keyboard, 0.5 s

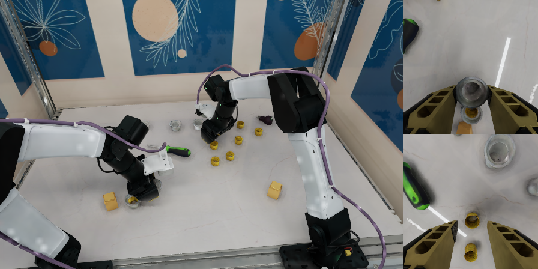R 40 629 746, -21 95 23, 70 -2 72, 47. L -143 615 507, 37 91 19, 31 7 -95, 47. Camera 676, 0 64 77, 100 0 0

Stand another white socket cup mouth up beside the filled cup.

L> x5
